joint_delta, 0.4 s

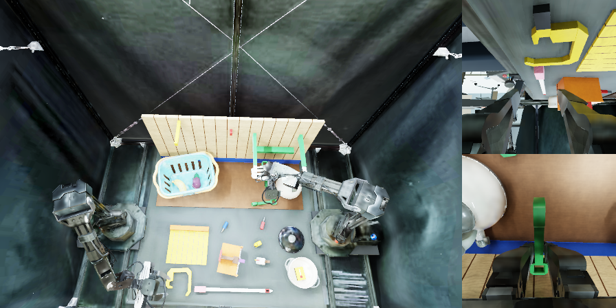R joints -30 3 22 -16 55 -114, 242 -161 112, 30 3 -95, -6 100 2, 11. L joints -70 -7 51 -111 -47 64, -230 230 91, -7 -74 -66, 100 -9 0, 44. Camera -216 12 1228, 44 -1 -90, 2 -100 2

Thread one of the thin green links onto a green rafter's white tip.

R501505501500502501489 L500500500500500500501
